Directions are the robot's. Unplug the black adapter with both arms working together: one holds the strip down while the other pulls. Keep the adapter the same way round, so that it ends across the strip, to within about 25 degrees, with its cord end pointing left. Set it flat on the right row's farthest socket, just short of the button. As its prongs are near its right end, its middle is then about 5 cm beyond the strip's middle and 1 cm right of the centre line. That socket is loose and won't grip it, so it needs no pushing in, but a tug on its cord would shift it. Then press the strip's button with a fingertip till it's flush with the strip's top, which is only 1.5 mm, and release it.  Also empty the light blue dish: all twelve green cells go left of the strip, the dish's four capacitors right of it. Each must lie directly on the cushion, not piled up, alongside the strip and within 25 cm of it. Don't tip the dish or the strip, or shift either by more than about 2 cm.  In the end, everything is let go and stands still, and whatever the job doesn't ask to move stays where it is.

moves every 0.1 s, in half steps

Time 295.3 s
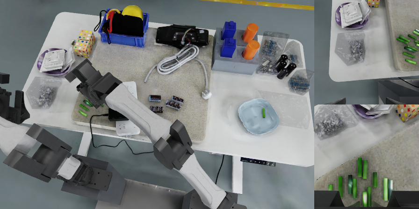C565 R446700348456581538565500576024 L388678324514582555598499478073

R560370496505500505500
R582388491500500498500
R601410495495506495500
R612426499491512494500
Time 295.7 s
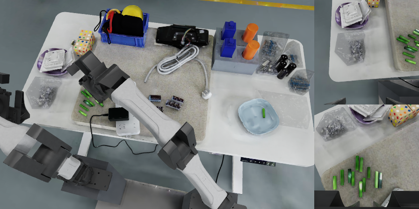C565 R454689347457582538566499575024 L388678324514582555598499478073

R620442498491516494500
R617456494493518495500
R613466491495518497500
R602464497498518502500
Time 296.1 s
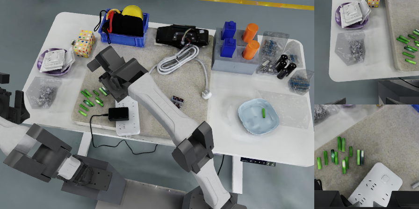C565 R471689346467588535572500569024 L388678324514582555598499478073

R594458509506518507500
R591456516508520509500
R591458516508520509500
R589458516508520509500
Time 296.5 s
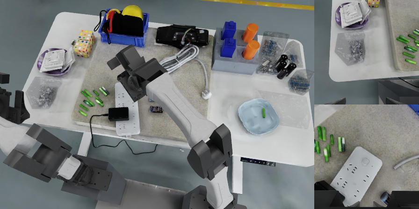C565 R486689346471589536578500562024 L388678324514582555598499478073

R590462512506520507500
R592464510506520507500
R591466508506518507500
R591466508505518505500
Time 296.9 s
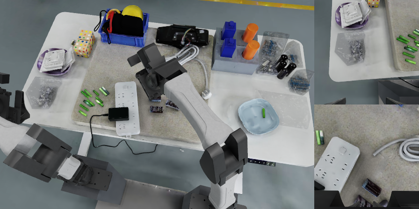C565 R500689347476589538585501553024 L388678324514582555598499478073

R591466508505518505500
R591468508505516505500
R593472503503516504500
R593472503503516504500
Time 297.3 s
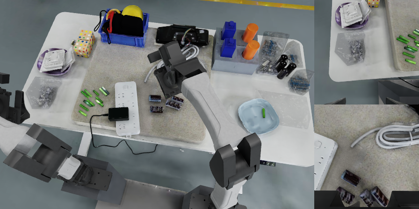C565 R515689348480590539590501544024 L388678324514582555598499478073

R592472501505516503494
R593474497502516502494
R593474497502516502500
R593474497502516502500
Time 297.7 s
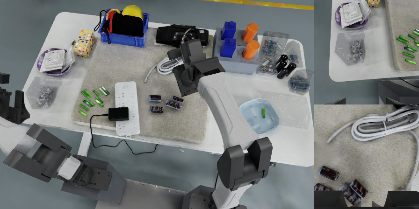C565 R529690350484591539594501535019 L388678324514582555598499478073

R594478493502514500500
R594480491502514500500
R592482489500514500500
R592484489500516500500
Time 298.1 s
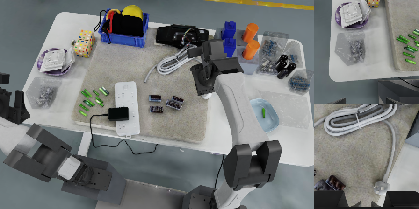C565 R542691350488591539596500527018 L388678324514582555598499478073

R592486489500516500500
R592490489500514498500
R590492490500514498500
R588496490500514498500
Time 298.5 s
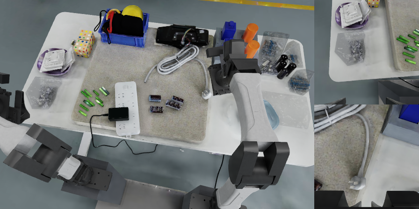C565 R558692350494592539599499517018 L388678324514582555598499478073

R588502490498514500500
R588508492498516500500
R589512496496516499500
R588518500496516499500
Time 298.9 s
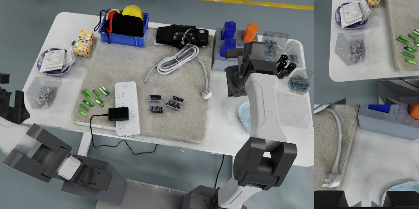C565 R571694349498593537600499507018 L388678324514582555598499478073

R588518502496514499500
R591510506500516498500
R594502509504516497500
R595498513505516495500
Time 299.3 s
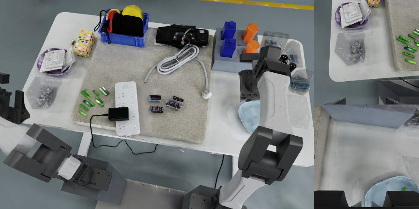C565 R585700348502595532600499498018 L388678324514582555598499478073

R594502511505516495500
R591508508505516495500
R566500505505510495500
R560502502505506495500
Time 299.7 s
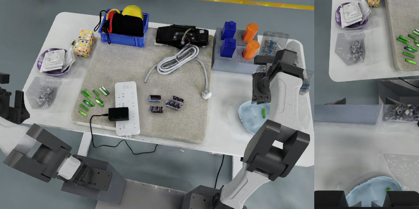C565 R596704347504595531600498490018 L388678324514582555598499478073

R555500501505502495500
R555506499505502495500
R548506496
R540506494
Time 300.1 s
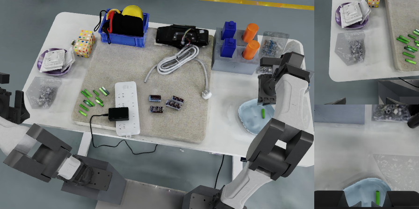C565 R602706347507595532599497489018 L388678324514582555598499478073

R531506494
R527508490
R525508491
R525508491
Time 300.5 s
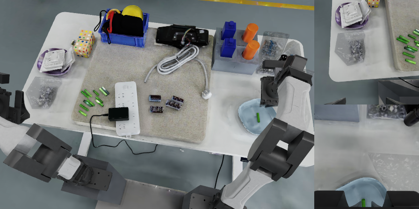C565 R605708346507595532599496490018 L388678324514582555598499478073

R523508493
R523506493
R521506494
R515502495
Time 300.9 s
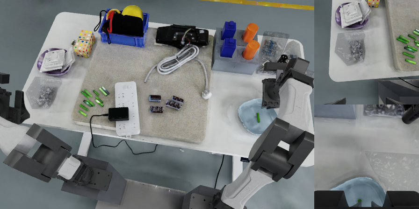C565 R606710345507594532599496490018 L388678324514582555598499478073

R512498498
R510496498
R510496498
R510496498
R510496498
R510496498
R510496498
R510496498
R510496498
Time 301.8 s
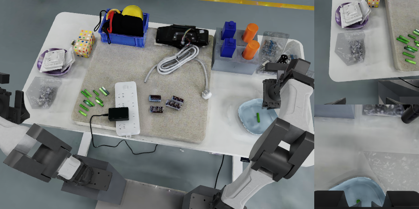C565 R607710345507594532599496490018 L388678324514582555598499478073

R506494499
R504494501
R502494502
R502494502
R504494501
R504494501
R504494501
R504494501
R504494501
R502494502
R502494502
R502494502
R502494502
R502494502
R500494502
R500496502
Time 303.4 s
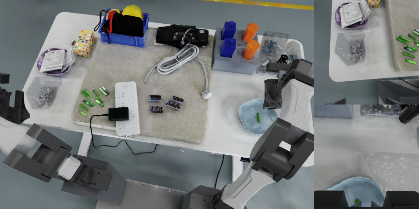C565 R608710345507594533599497489018 L388678324514582555598499478073

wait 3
R487492495502498500500
R473486489502496500500
R462482483
R459476478504494499500
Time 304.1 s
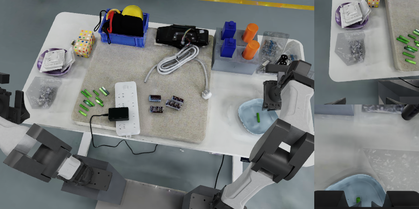C565 R607711343506595532599497490018 L388678324514582555598499478073

R459470482506494499500
R465472487506496499500
R477484488
R485498487
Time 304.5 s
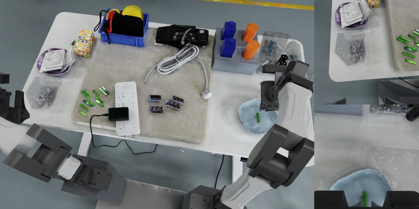C565 R603708341506594533600497492018 L388678324514582555598499478073

R491506486
R495506487
R498502490505498497500
R499494494507498496500
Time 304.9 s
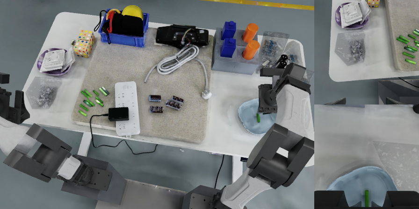C565 R602711340504595532600498492018 L388678324514582555598499478073

R499488496507498496500
R500484498507500496500
R500484498507500496500
R497486496505500497500
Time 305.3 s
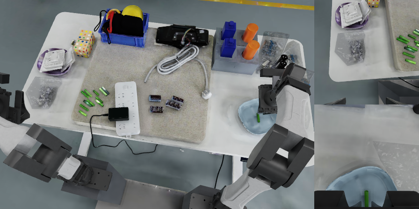C565 R602711340504594532600498493018 L388678324514582555598499478073

R497486496505500497500
R497486496
R497486496
R497486496
R497486496
R497486496
R497488496
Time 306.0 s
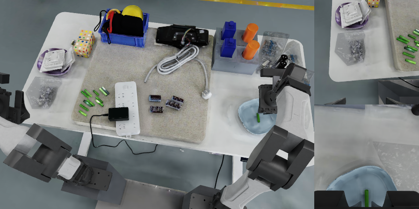C565 R602710340505594533600498493018 L388678324514582555598499478073

R500492498
hold
R500504498
R500504498
R500504498
R500504498
R498504498
R500504498
R500504498
R500504498
R500504498
R500504498
R500504498
R501506494
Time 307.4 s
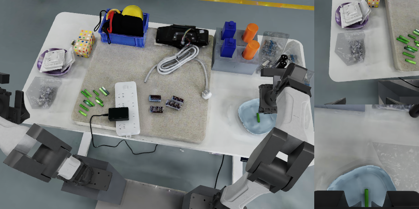C565 R602709340506594535600497493018 L388678324514582555598499478073

R501508487496502501500
R503508485
R504508489496502501500
R502512491496502503500
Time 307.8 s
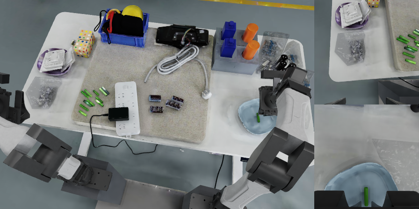C565 R602711338505594534600497492018 L388678324514582555598499478073

R501514496495502503500
R499518496495500503500
R499524496493500504500
R499526496493500504500
R497532495491500506500
R497538495489500506500
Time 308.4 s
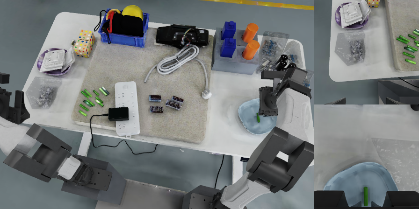C565 R602711338505594533600498492018 L388678324514582555598499478073

R497540495489500506500
R497540495487500507500
R497538495489500506500
R497536495489500506500
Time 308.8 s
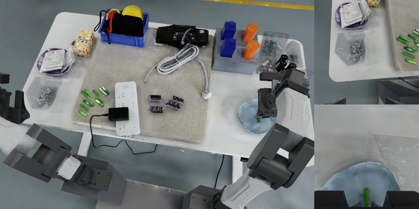C565 R602715337503595530600499492018 L388678324514582555598499478073

R497534495489500506500
R497536495489500506500
R497534495489500506500
R496534493489500506500
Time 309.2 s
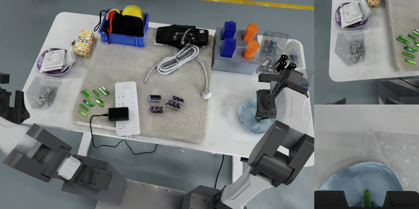C565 R602717337502596527600501492018 L388678324514582555598499478073

R496534493489500506500
R497532495491500506500
R496534493489500506500
R496538493489500506500
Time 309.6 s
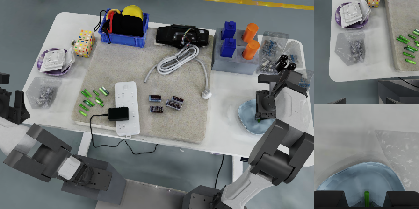C565 R602718337501596526600501492018 L388678324514582555598499478073

R500500500500500500500
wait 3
R500502500500500500483
R500502500500500500483
R500502498498500500494
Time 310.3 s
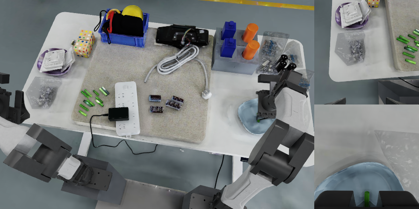C565 R602718337501596527600501492006 L388678324514582555598499478073

R498502498498500500495
R498502498498500500495
R500486500504500497495
R500470502509500494495
R500448502514500491495
R503430504518500490495
R496422493515500493495
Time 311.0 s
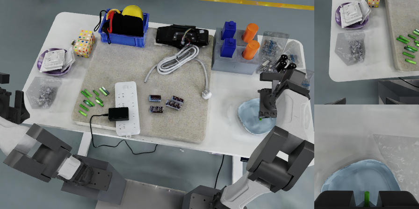C565 R602713337504595531600498492006 L388678324514582555598499478073

R487426478508498498495
R477432460
R471432449497498507495
R471432447498498509495
